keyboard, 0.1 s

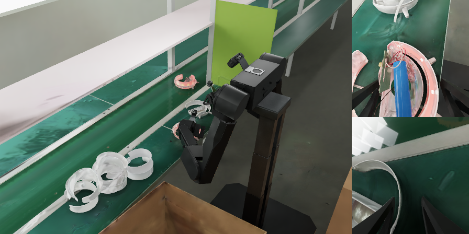R 195 1204 1922, -67 70 25, 58 29 76, 43. L 98 1201 1608, 22 73 64, 94 0 -33, 99. Camera 1223, 0 56 83, 100 0 0

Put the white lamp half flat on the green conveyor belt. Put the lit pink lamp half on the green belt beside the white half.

R> d1 x3 L> x3
